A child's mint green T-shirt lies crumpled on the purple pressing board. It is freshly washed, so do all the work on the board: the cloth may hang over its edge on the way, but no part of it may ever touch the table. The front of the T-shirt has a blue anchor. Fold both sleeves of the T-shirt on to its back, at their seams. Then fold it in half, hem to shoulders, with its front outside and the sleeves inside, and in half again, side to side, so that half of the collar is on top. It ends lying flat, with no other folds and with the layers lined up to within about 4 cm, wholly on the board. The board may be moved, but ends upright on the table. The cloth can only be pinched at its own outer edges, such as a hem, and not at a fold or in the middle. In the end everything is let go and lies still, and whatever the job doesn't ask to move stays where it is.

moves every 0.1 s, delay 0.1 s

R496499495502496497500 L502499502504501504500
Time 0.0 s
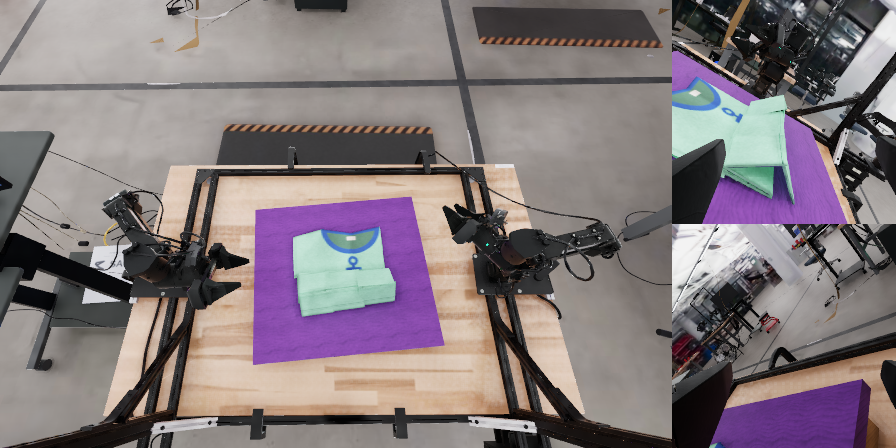C564 R575683345440506580562566542080 L446681301600498504503445416080

R491498491503491494500 L504499505508502509500
R490497489504489492500 L505498506509502511500
R490497489504489492500 L504499505509503510500
R490497489505489492500 L504499505509504509500
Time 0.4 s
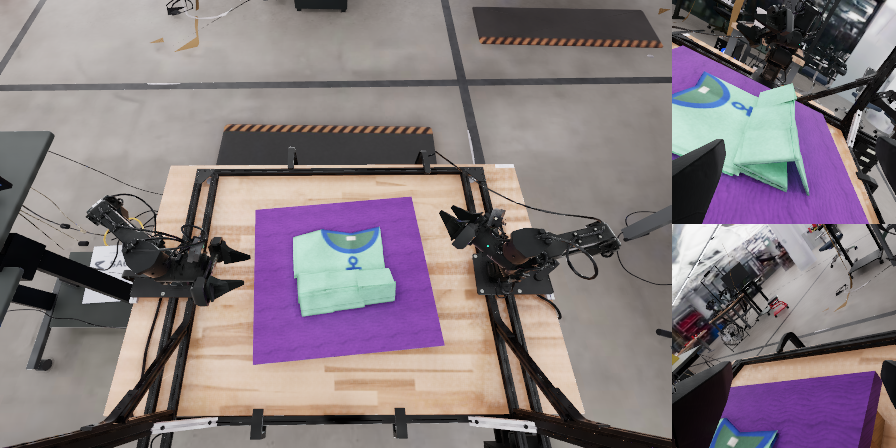C564 R572682342431508572562559552080 L447680304599510503507454412080

R490498489505490493500 L505499505509505508500
R490498488504489493500 L505499504509505509500
R490498489504489492500 L505499506509504510500
R490496489504490492500 L504499506509503509500
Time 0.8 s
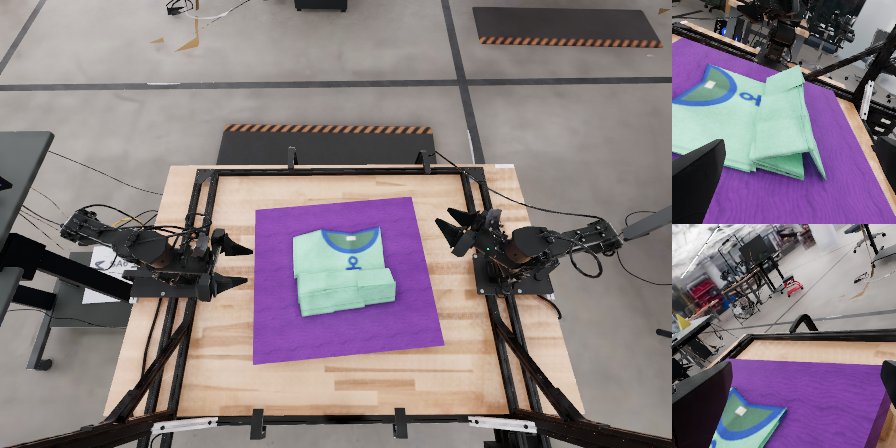C564 R567681337422512561558550564080 L449680306597523498507466406080

R490497488505490492500 L504499506509503509500
R490498489505489493500 L505498505509503510500
R490498489504489493500 L505499506509503510500
R490497489504489492500 L504500505509504510500
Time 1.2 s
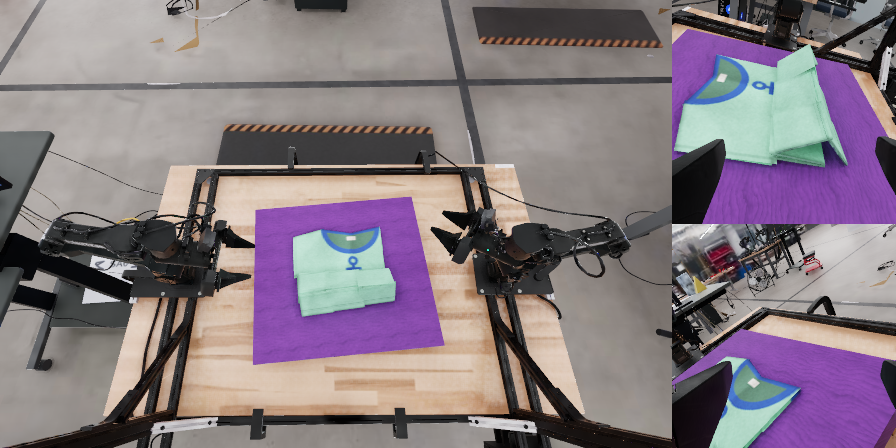C564 R563681333415517550552539576080 L450679308593536497506478403080

R490497488505489492500 L504500506509504510500
R490498489504490493500 L504498505509503509500
R490498488504489493500 L505499506509503509500
R490497489504490492500 L505499506509503510500
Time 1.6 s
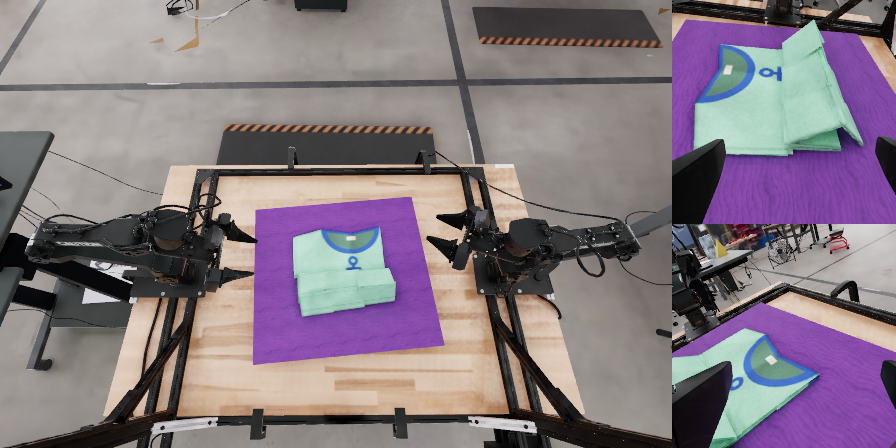C564 R560680329411524540545530584080 L452678310588548498503490401080

R491497489505490492500 L504500506509503510500
R491498489505489492500 L502500503505502505500
R490497489504489493500
R490497488504489493500
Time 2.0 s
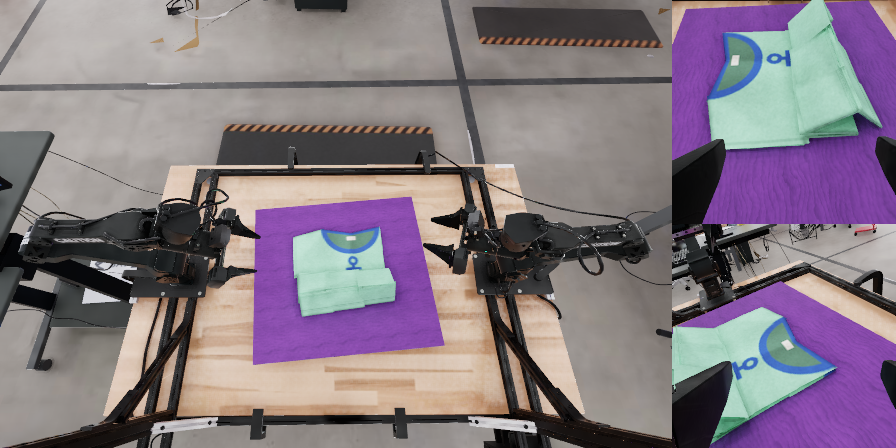C564 R555679323409533526533520592080 L453679312583556500501499400080

R491498489504490493500
R492499490504490493500
R492498491503491494500
R494498492503493495500
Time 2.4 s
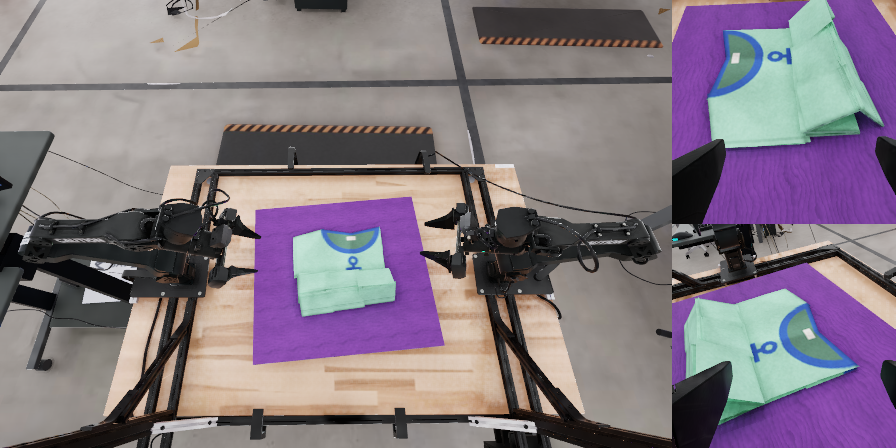C564 R552678320410539517524513596080 L453679312583556500501499400080

R495498493503494496500
R495498494503494496500
R494498494502494496500
R495499495502495496500
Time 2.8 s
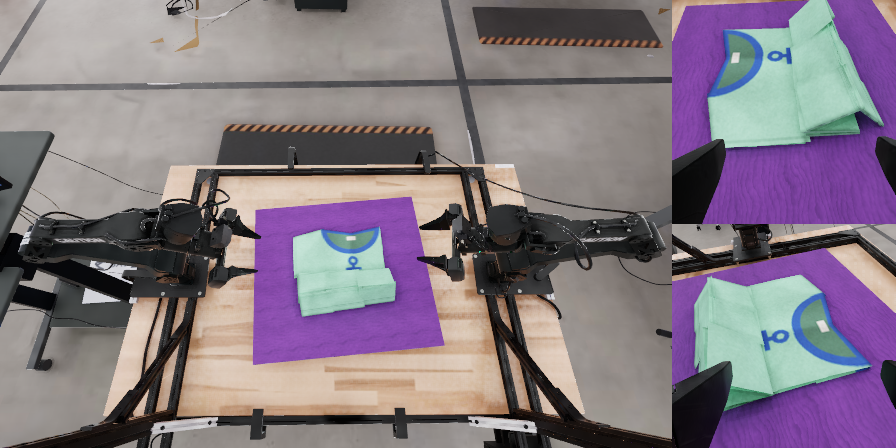C564 R550679317412546511517508598080 L453679312583556500501499400080

R496499495502495497500
R497499496502496497500
R497499497501497498500
R497499497501497498500
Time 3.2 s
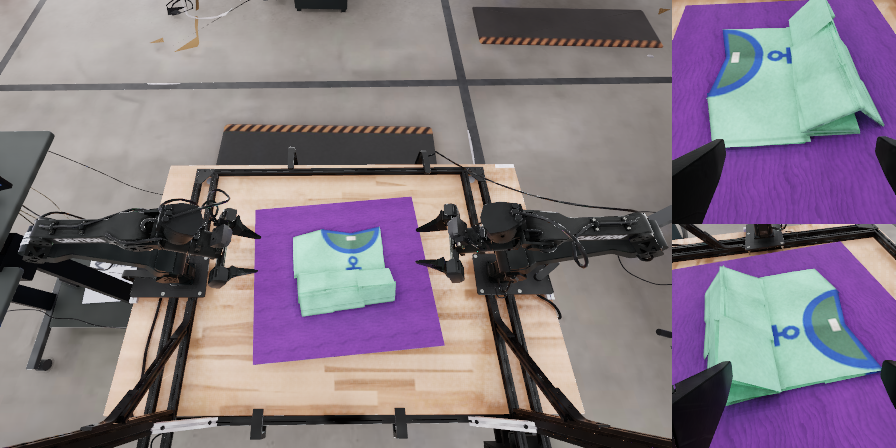C564 R549679316413549507512506599080 L453679312583556500501499400080

R497499496501496498500
R498500496502497498500
R498499498502498498500
R498499498501498498500
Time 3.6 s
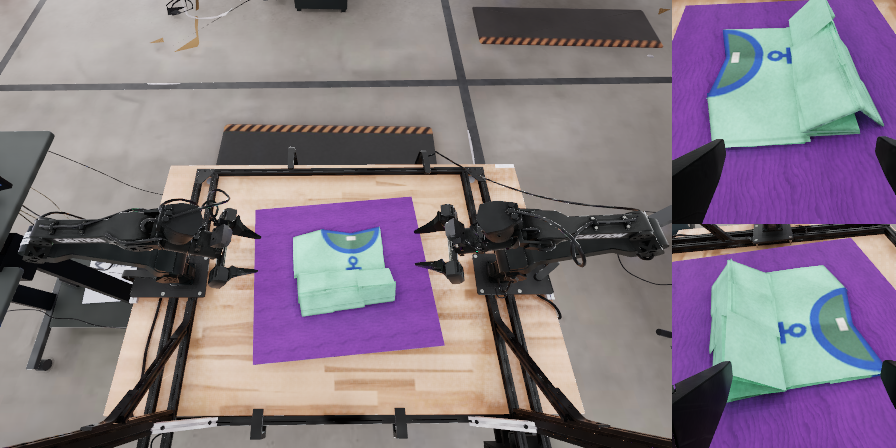C564 R548679314415552505508504600080 L453679312583556500501499400080

R498498499501498499500
R498500497501497499500
R498499498
R498500498501498498500
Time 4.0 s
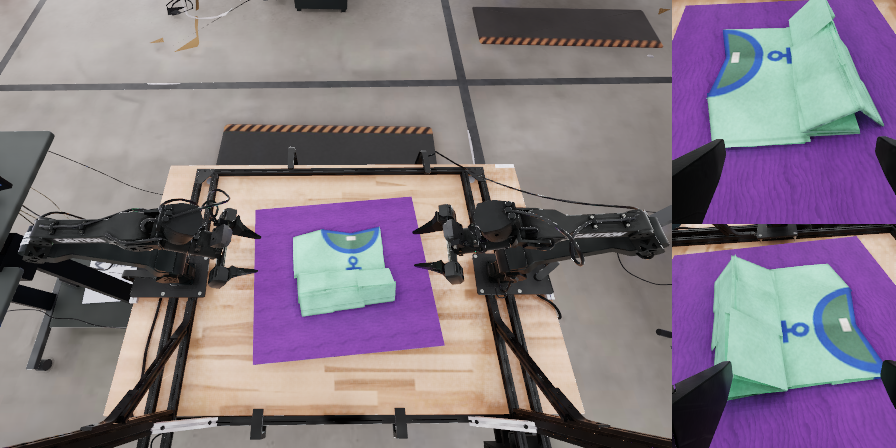C564 R547679314415553503505503600080 L453679312583556500501499400080

R498499498
R498499498501498499500
R498499498501497499500
R499499498501497499500
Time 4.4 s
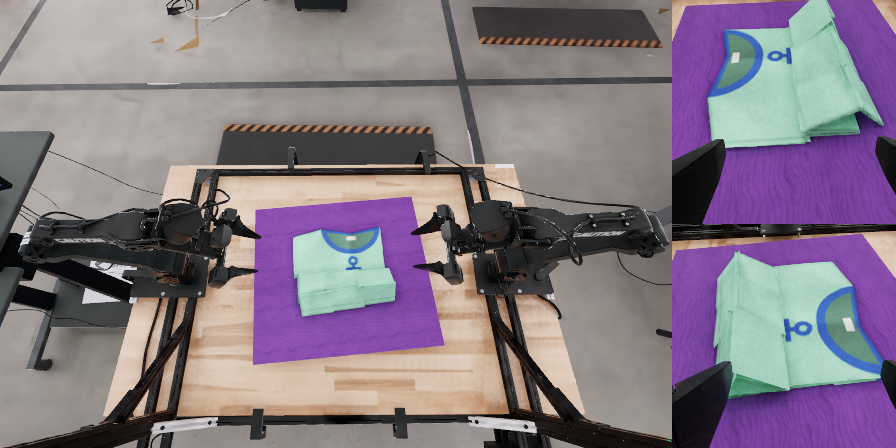C564 R546678313416555501502502600080 L453679312583556500501499400080

R499499497
R498499498501498498500
R498499499
hold
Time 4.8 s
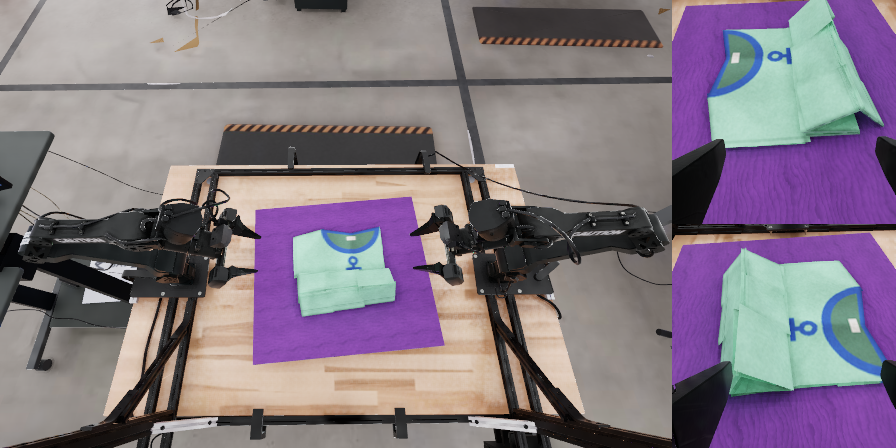C564 R546678312417556500500501600080 L453679312583556500501499400080

hold
hold
hold
L503502495506503504460
L507505491512506508460
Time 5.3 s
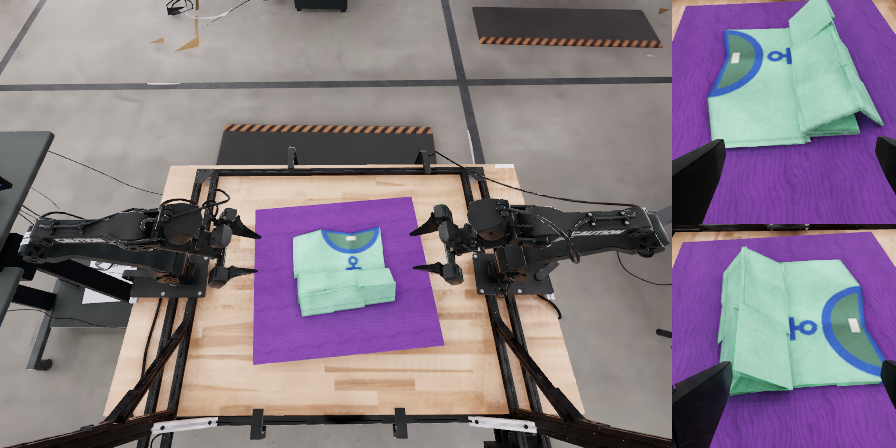C564 R546678312417556499500501600080 L453678311583556499499500400067

L505502493509505506463
L505505494509505506482
L506505491511506508493
L505503492509505506500
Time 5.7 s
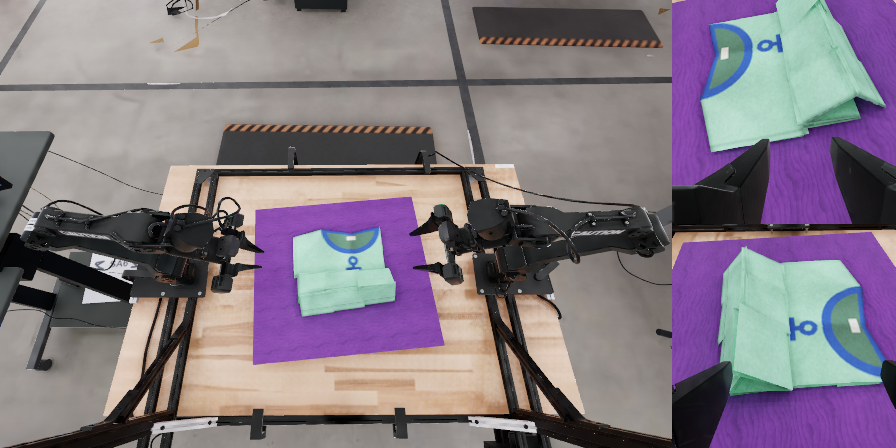C564 R546678312417556499500501600080 L456681307575566502489515402030

L505503493510505506500
L506504491512506507500
L505504493509505506500
L505504494509505506500
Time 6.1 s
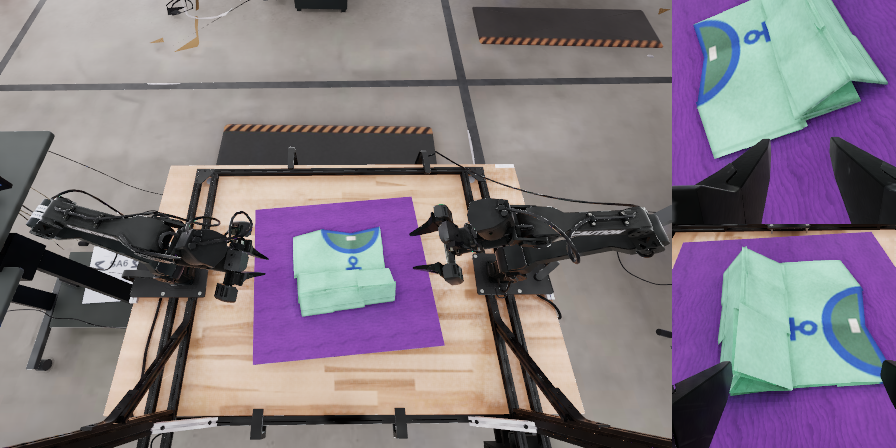C564 R546678312417556499500501600080 L458683305570571506480528406030

L506505491511507508500
L505504492509506507500
L505504493509505507500
L506505491510506508500
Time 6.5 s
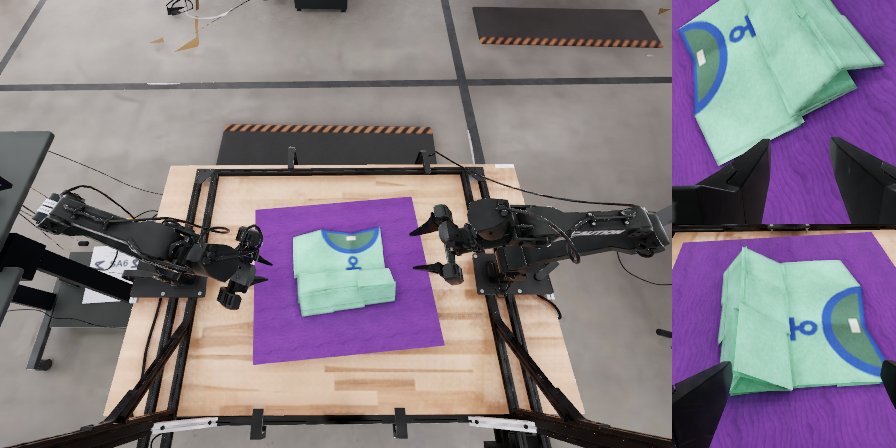C564 R546678312417556499500501600080 L460684302563577510470536411030

L505504492508506506500
L505504493508506507500
L506504491510507509500
L505503493508506507500
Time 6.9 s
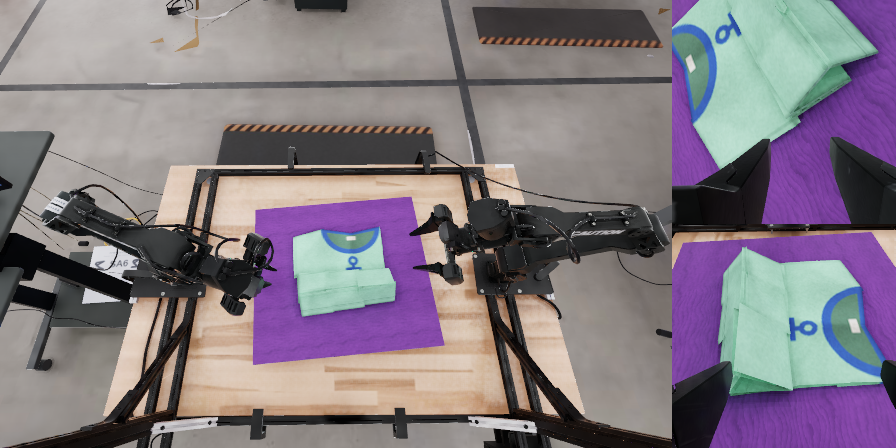C564 R546678312417556499500501600080 L462686298555582515456543421030

L505504493508506507500
L507505491509508509500
L505504493507506508500
L505504493507507508500
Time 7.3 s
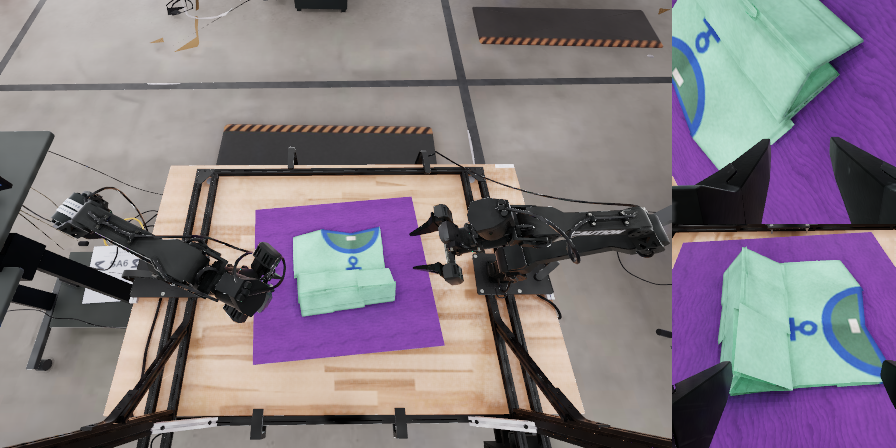C564 R546678312417556499500501600080 L464688296548586518445546430030

L506505491509508509500
L505503492507506507500
L505504492507506508500
L507504490507508509500
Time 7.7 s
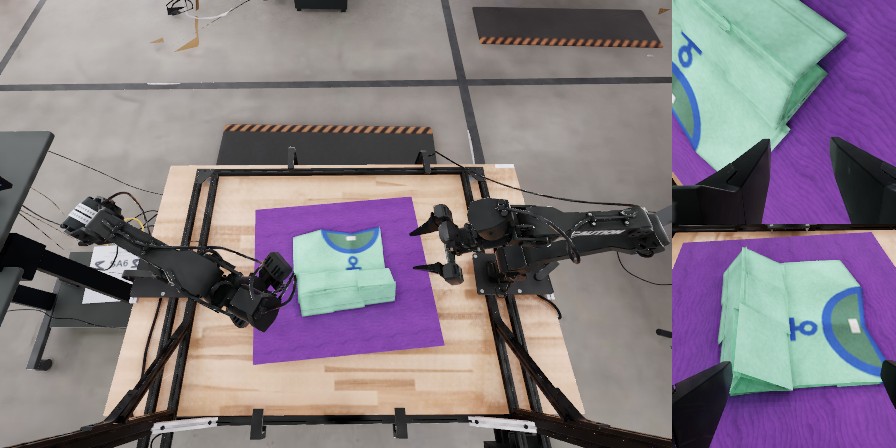C564 R546678312417556499500501600080 L466689293540589523436545438030

L506503492506507507500
L505504492506507507500
L506505490507509509500
L505505491506508508500
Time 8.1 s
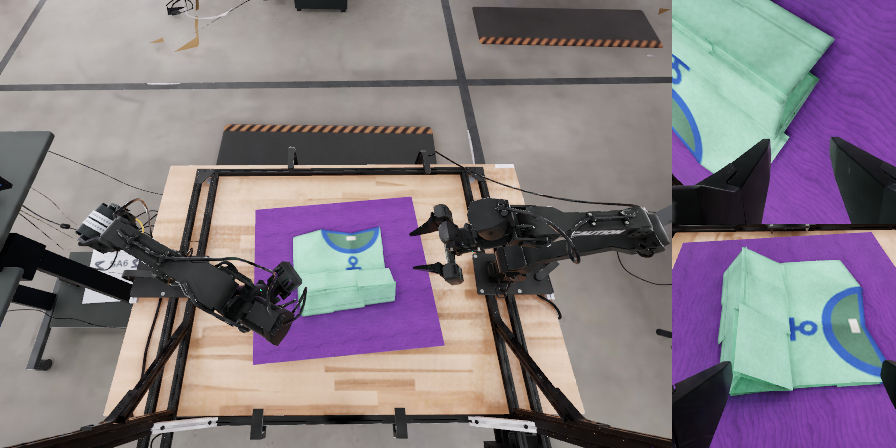C564 R546678312417556499500501600080 L469691289532591527424542451030

L506504492506508507500
L507504491506509508500
L507504491506508508500
L505503492505508507500
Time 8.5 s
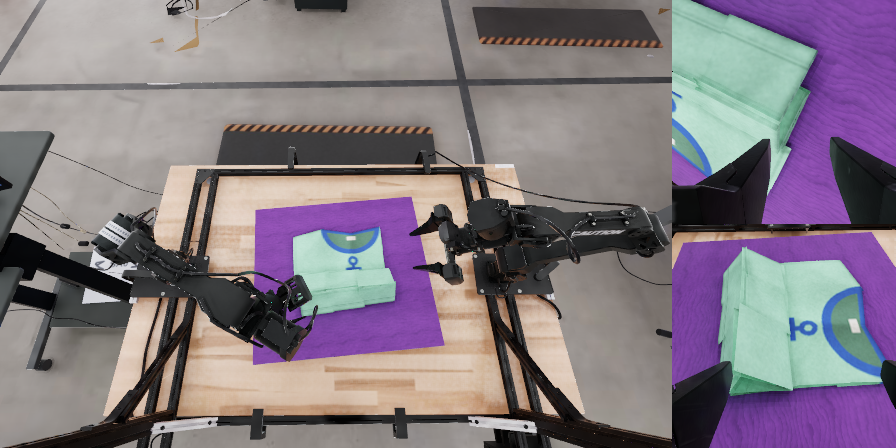C564 R546678312417556499500501600080 L472693285525592531414536465030

L505504492504508506500
L505504492504508506500
L505503493503507505500
L504503494503506505500
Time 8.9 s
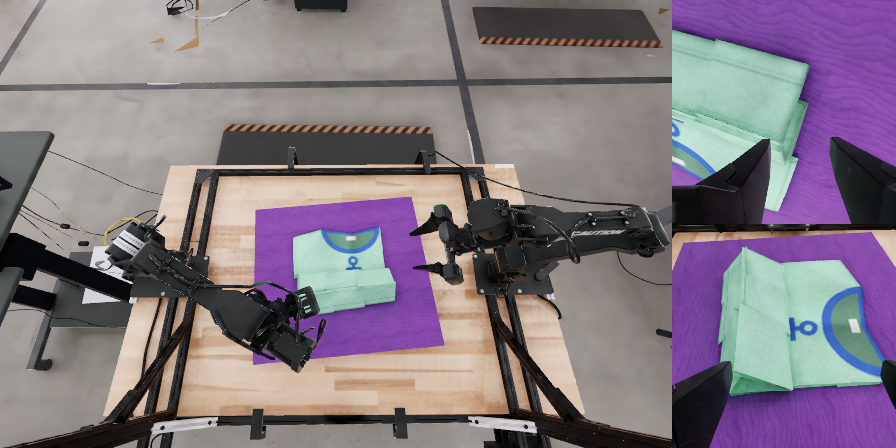C564 R546678312417556499500501600080 L474694282521592533408530475030

L504502494503506504500
L503502495503505504500
L502502495502505504500
L503502496502504503500
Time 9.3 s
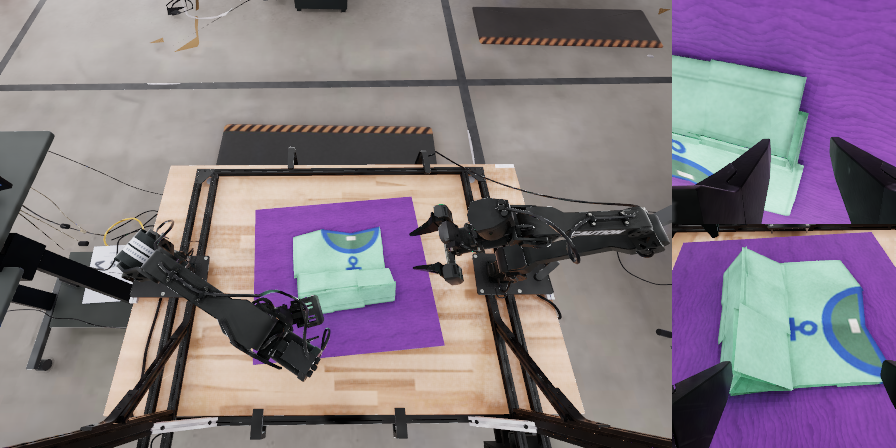C564 R546678312417556499500501600080 L475695281519592535405526482030

L503502496502504503500
L502501497501503502500
L501501497501503502500
L502501497501503502500
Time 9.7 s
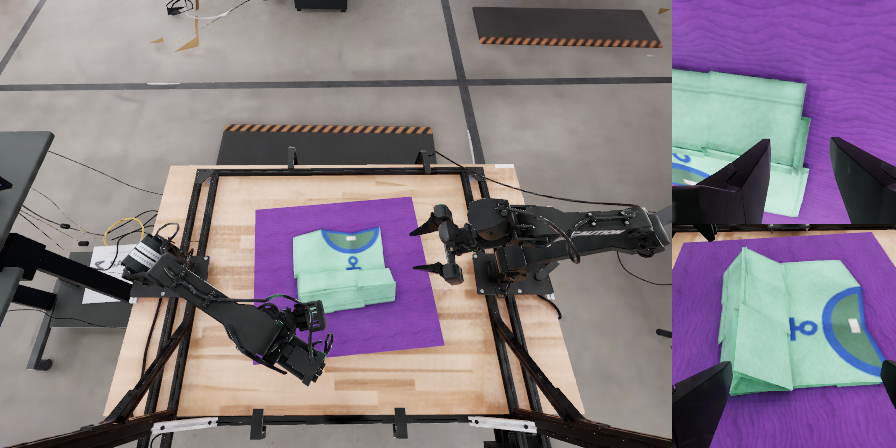C564 R546678312417556499500501600080 L476696280517592535404524486030

L502502497501503502500
L502501497501503502500
L502501497501503502500
L502501497501503502500
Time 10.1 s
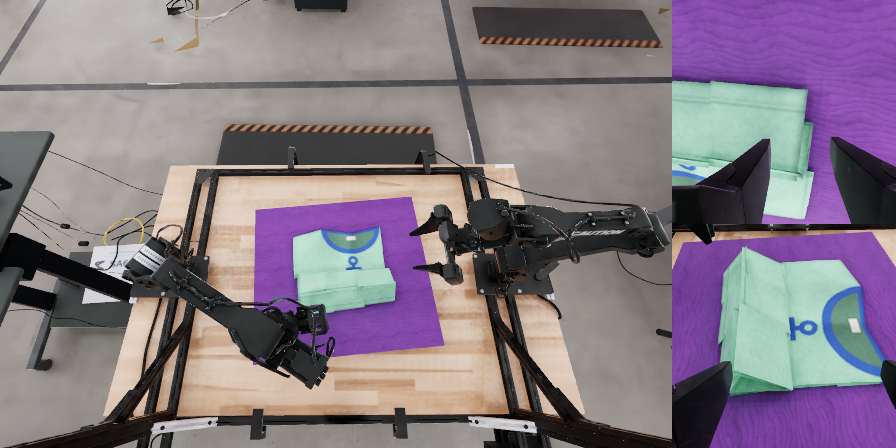C564 R546678312417556499500501600080 L477696278516592536403521490030

L501501498501502502500
L502501497501502502500
L501501497502503502500
L502501497502503502500
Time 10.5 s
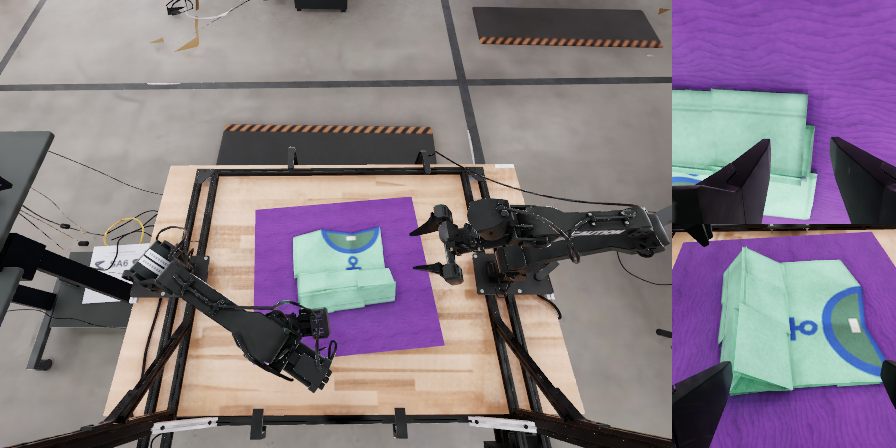C564 R546678312417556499500501600080 L477697277515592537402518493030

L502501497501503502500
L501501498
L500501499
hold
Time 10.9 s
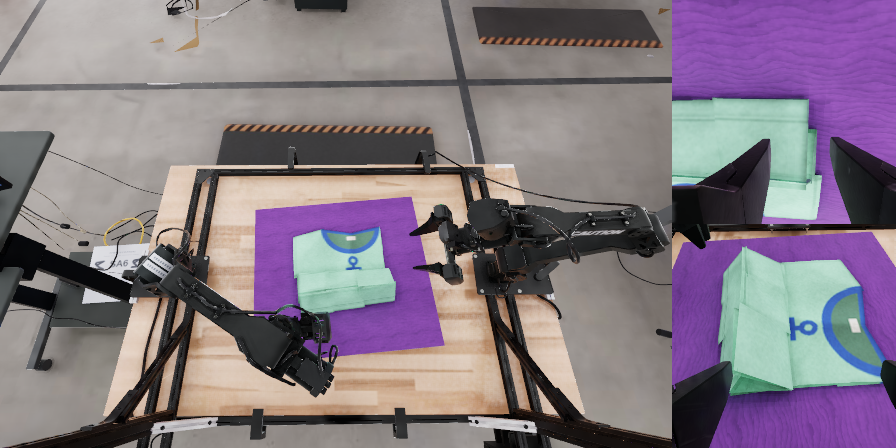C564 R546678312417556499500501600080 L478697277514592538401517496030

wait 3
L501504503501500502500
L502507505501499503500
L503509506502498503500
L502508505
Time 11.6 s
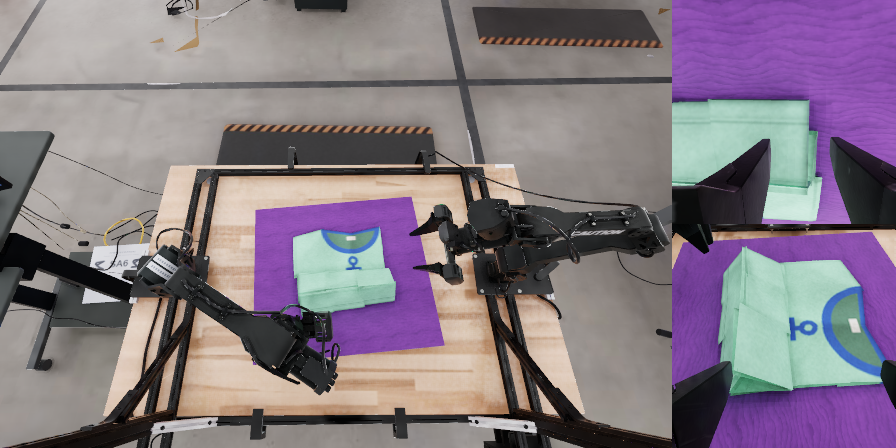C564 R546678312417556499500501600080 L479700278510591539401513495030

L502508504501499502500
L502508504
L502507504502499501500
L502506503502499501500
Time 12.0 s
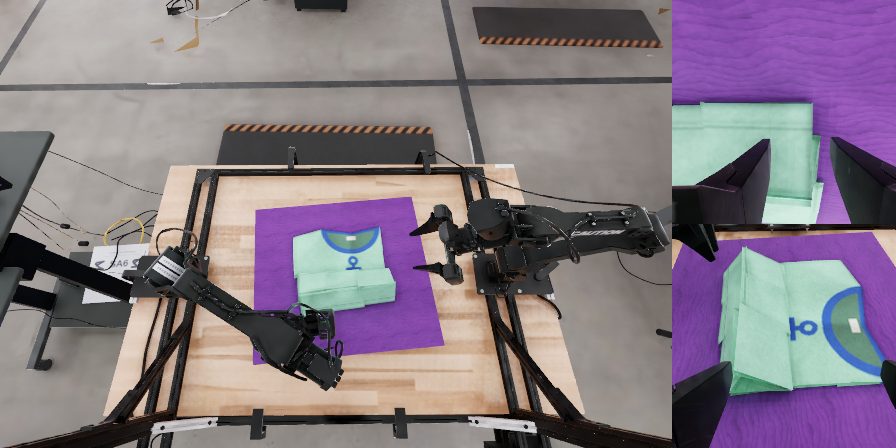C564 R546678312417556499500501600080 L479702280508591540401512494030

L501505502
L501503502
L500504503501499502500
L501503502
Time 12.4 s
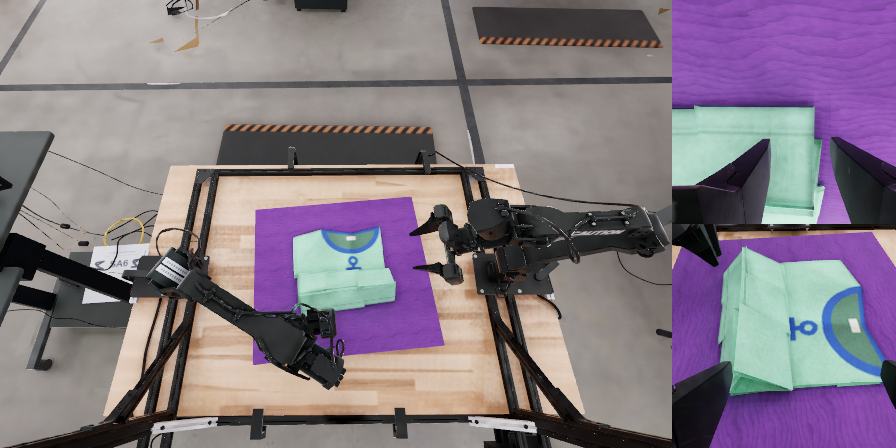C564 R546678312417556499500501600080 L480704280507591542401510494030

L501503502
L500503501
L500503501501500501500
L500503501
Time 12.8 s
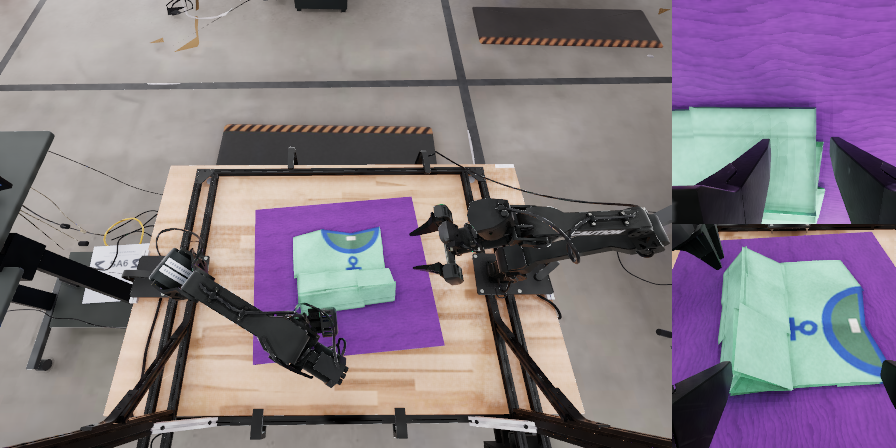C564 R546678312417556499500501600080 L480705281506590542401510493030

L499503502501499502500
L499504502
L500503502
L500504501
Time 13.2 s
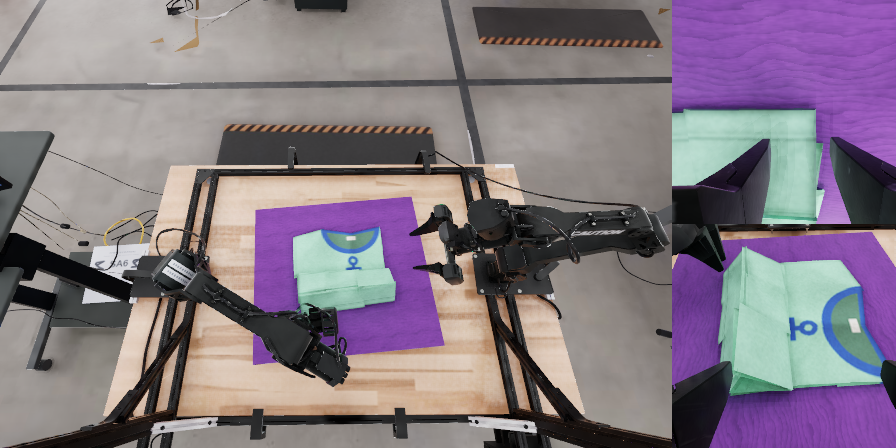C564 R546678312417556499500501600080 L479707282504590543401508493030

L500504502501500501500
L500503502
L500503502501499501500
L500502501
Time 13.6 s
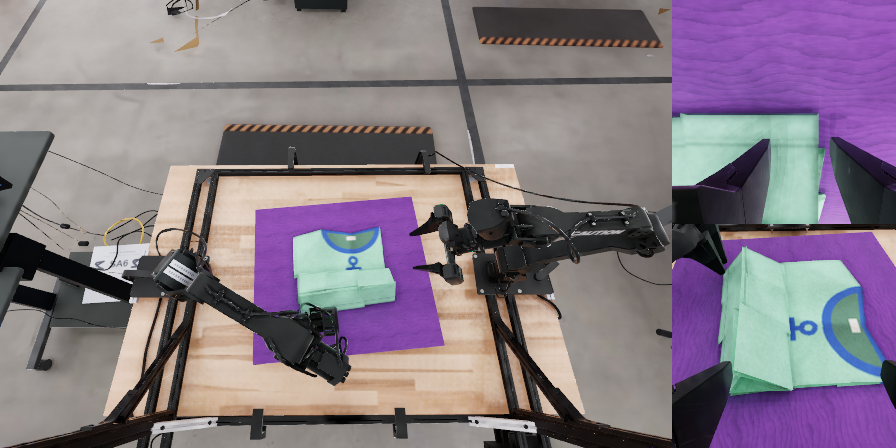C564 R546678312417556499500501600080 L480708282503590544401507492030

L500501501500500501470
L500500501500500500470
L500500500500500500483
L500500500500500500489
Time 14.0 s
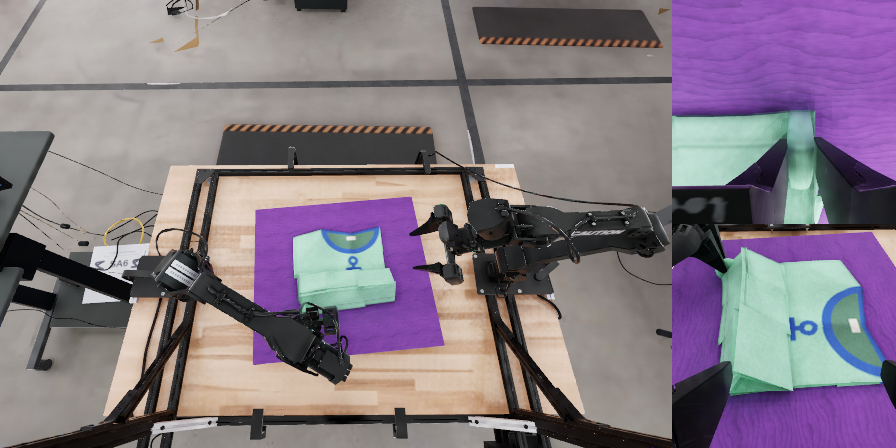C564 R546678312417556499500501600080 L480708282502590544401507492012

L499500500500500500489
L500500500500500500489
hold
hold
hold
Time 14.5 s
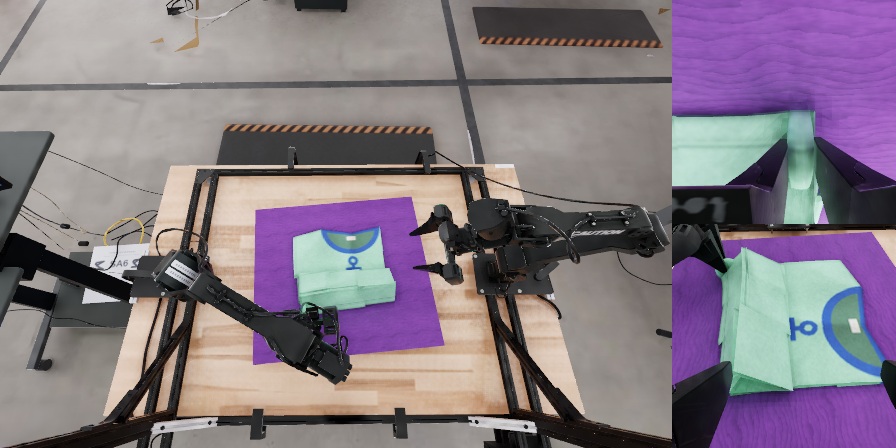C564 R546678312417556499500501600080 L480708282502590544401507492012

hold
hold
R500495499501502502475 L500494499497500499490
R499490498502504505475 L500488498494500498490
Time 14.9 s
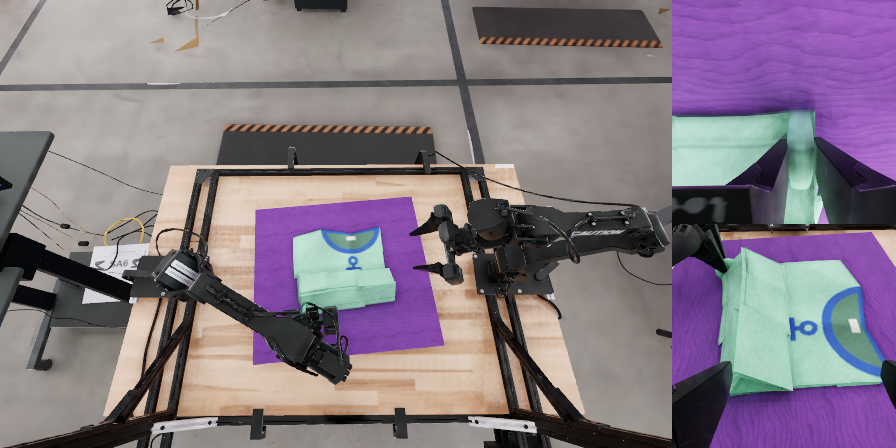C564 R546677312417555501500500600065 L480707282503591542401507492012

R498487499502505506484 L500485497492500498490
R498487499502505506500 L500486497492500499490
R498486499503505505500 L500485497492501499490
R499491499502503503500 L500490499495501499490
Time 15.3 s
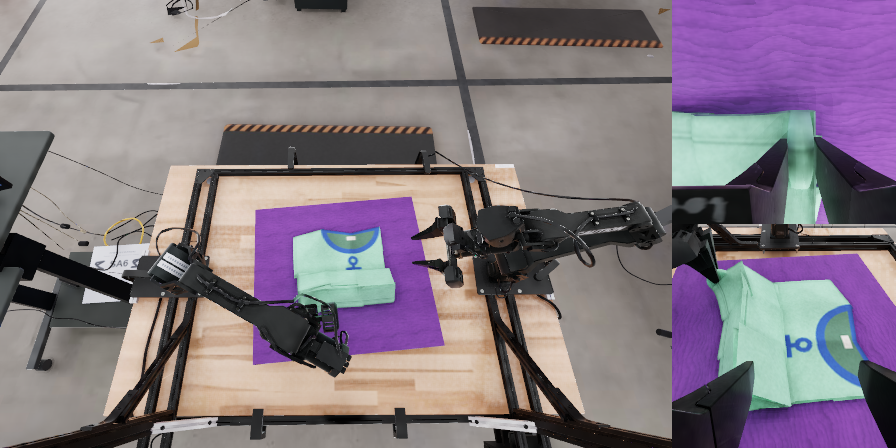C564 R545672311413549507506497600056 L480702281504594533401508491012

R499493500502503503500 L500490499496500498490
R499493500501503503500 L500488500497499497490
R499491499501503504500 L500485499496499496490
R498490499502504504500 L501485500496499496490
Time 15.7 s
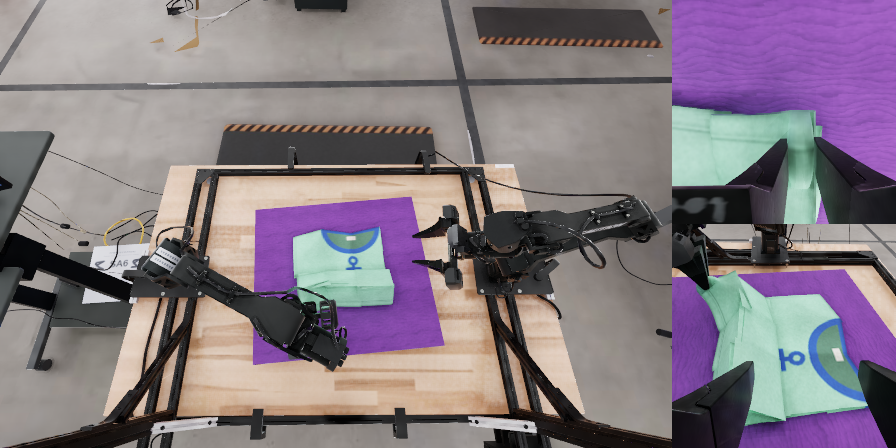C564 R544669311411544512511494599056 L480696281508596527401511490012

R499491498502504504500 L500485500497499496490
R499490499502504505500 L500485500497499496490
R499491500502503504500 L500485499496499496490
R499494500501502503500 L500490500497499497490
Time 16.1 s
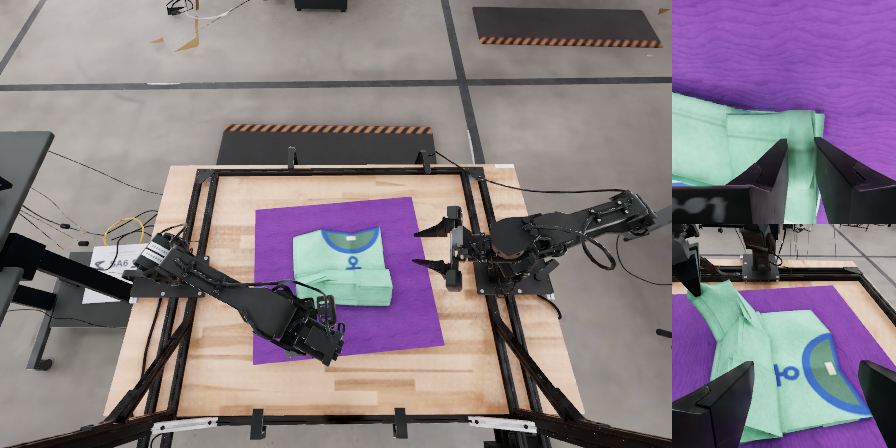C564 R544666310409539517515492599056 L480691281513596524402516489011

R499493500501502503500 L500490501499499496490
R499492499502503503500 L500488502501498495490
R498490499502504504500 L500485503501497494490
R498489499502504505500 L500484503501497494490
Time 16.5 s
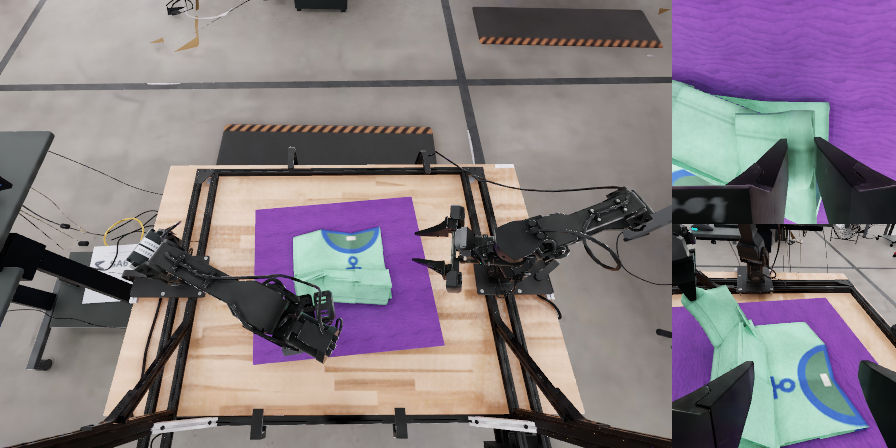C564 R543662309408533522519490598056 L480686281519595524404523486011

R499490499502504505500 L500485503501498494490
R499489498502503505500 L501485503501498494490
R499493500502502503500 L500489502500498496490
R498492499501502504500 L500489502500498495490
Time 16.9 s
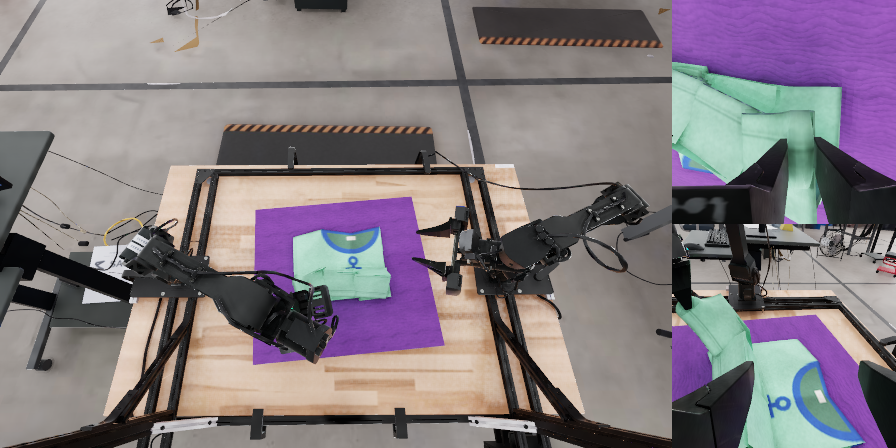C564 R543658309407527525523490597056 L481681282525594525406529484011

R499490499502503505500 L500488503501498494490
R499489499502504505500 L501486504502497494490
R499490499502504505500 L501485505502497494490
R498489499502503505500 L501485505501497494490
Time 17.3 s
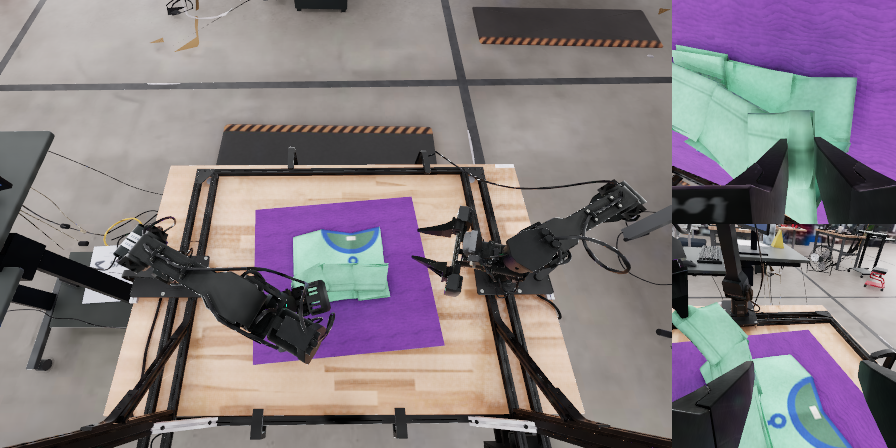C564 R542654308407520530528489595056 L481676284531591528409537482011

R498490499502503505500 L500486505501497494490
R498490499502503505500 L501486505501497494490
R499490498502503505500 L501486506501497494490
R499489498502503506500 L501486506501496494490
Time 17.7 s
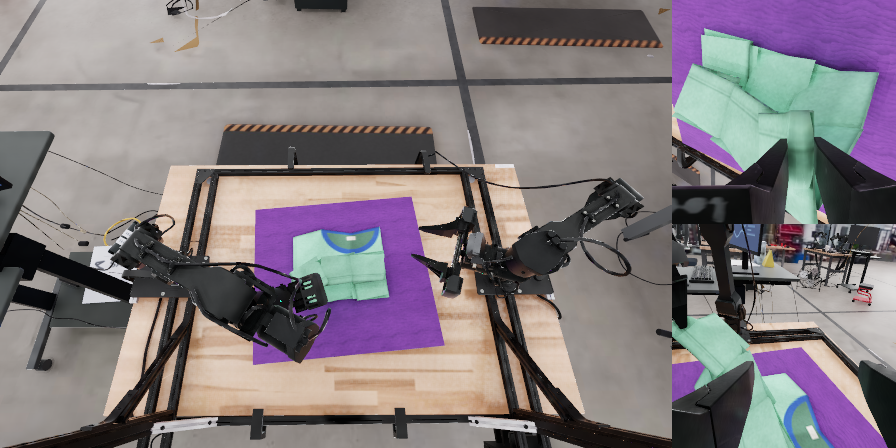C564 R541650308407512534532489594056 L481671286537588531413544479011

R499490499502503506500 L501486506501496494490
R499489499502503506500 L501486506501496494490
R499490498502503505500 L501486506501497494490
R499489499502503505500 L501486506501497494490
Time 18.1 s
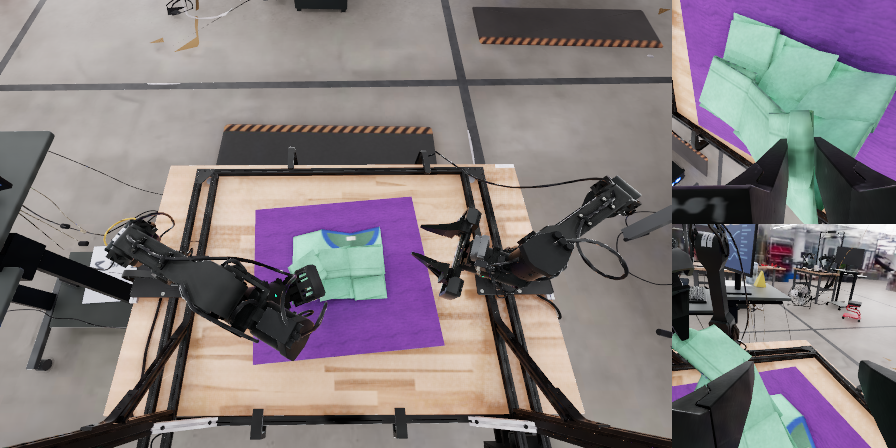C564 R541645307407503538537489592056 L482665288543583535419553476011

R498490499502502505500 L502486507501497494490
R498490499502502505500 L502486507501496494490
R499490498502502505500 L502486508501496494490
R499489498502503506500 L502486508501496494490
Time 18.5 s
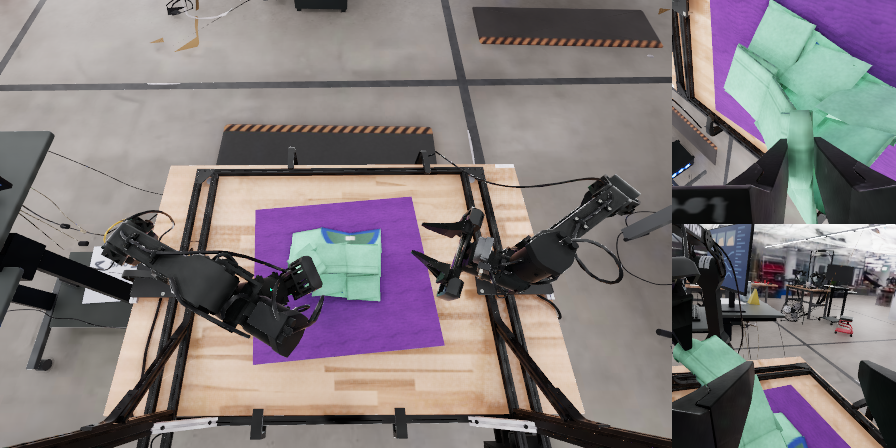C564 R540641306408496540540490591056 L483660290548579538424559473008

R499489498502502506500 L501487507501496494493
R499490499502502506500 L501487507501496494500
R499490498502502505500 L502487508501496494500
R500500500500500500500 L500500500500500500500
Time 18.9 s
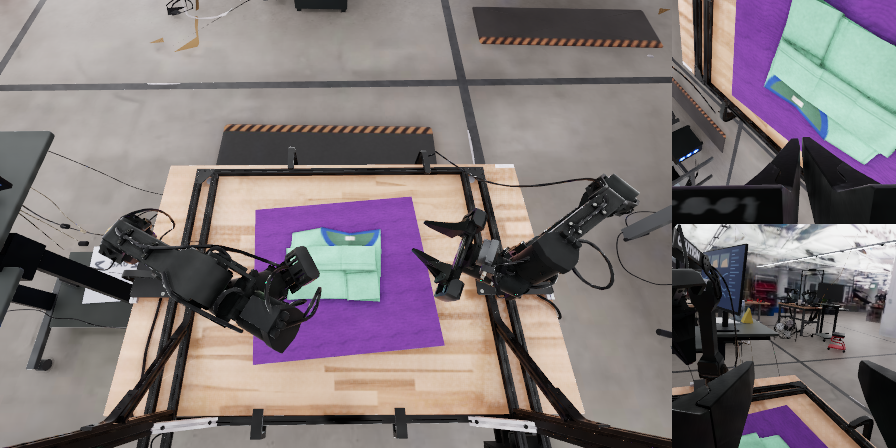C564 R539636305410487542544491589056 L484655294552574542430565471000

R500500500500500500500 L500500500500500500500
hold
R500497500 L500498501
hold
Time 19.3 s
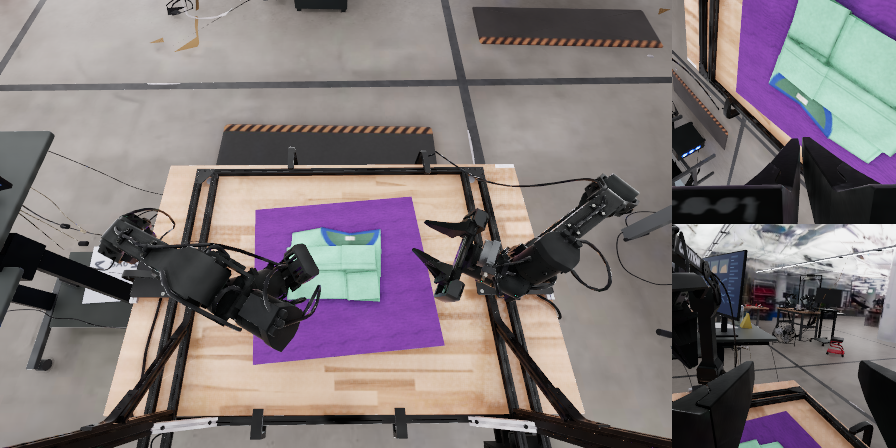C564 R539636305410487542544490590056 L484655293552575542430565471000

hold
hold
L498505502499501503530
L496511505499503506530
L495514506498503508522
